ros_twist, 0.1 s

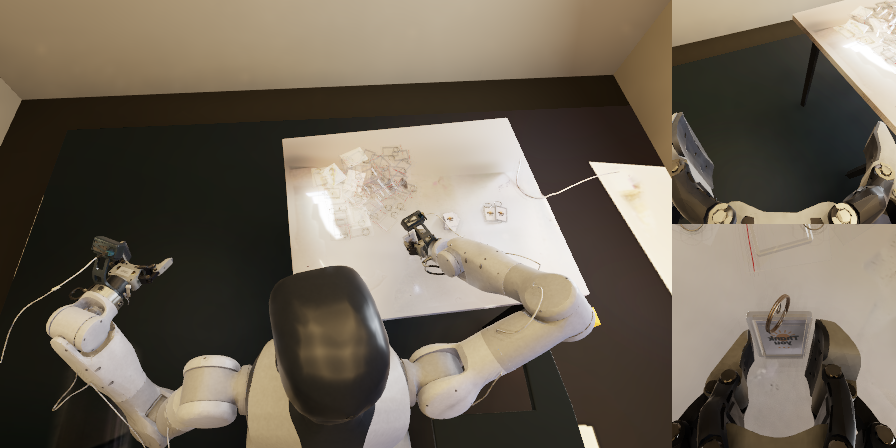R 457 -289 52, 59 33 -74, 49 -87 0, 44. L 355 447 291, 88 -37 -29, -38 -92 5, 126. Camera -83 -21 1206, 47 -2 -88, -5 -100 -1

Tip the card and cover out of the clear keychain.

right_twist: {linear: {x: -0.002, y: -0.034, z: -0.022}, angular: {x: 0.03, y: -0.10, z: 0.00}}
right_gripper: {position: 0.033}
left_twist: {linear: {x: 0.000, y: 0.000, z: 0.000}, angular: {x: 0.00, y: 0.00, z: 0.00}}
left_gripper: {position: 0.126}
